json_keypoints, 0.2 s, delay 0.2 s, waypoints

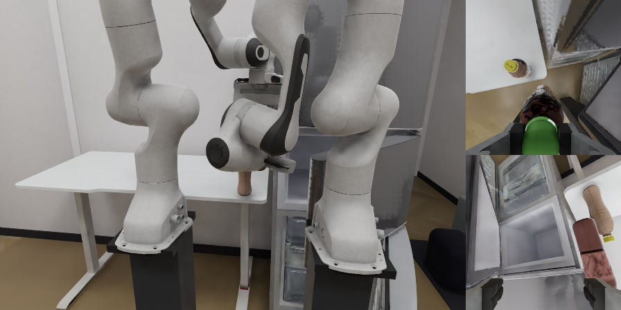R 149 -55 681, 87 -42 -27, 47 87 16, 78. L 349 -10 781, 0 0 -100, -21 -98 -1, 29. Camera -703 -60 937, 95 14 -28, 14 -99 0
{"right": {"points": [44.7, -4.8, 713.7, 125.8, -97.3, 673.3, 171.6, -12.5, 688.8]}, "left": {"points": [348.7, -10.5, 901.2, 343.8, -33.8, 781.1, 354.1, 13.9, 781.3]}}

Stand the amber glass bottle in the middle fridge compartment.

{"right": {"points": [61.7, 4.1, 709.9, 145.9, -85.9, 669.7, 188.3, 1.6, 682.4]}, "left": {"points": [347.9, -11.2, 902.3, 346.3, -20.6, 782.2, 350.5, -1.1, 782.3]}}
